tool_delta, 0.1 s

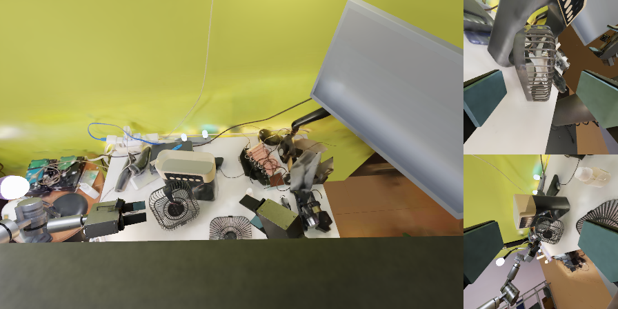R 48 584 185, -64 47 61, 34 88 -33, 82. L -308 725 231, 92 29 27, 39 -65 -65, 82. Base. Camera 836, -1 85 53, 100 1 0

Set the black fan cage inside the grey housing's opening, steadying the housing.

R500500500500500500501 L506494500497498500500
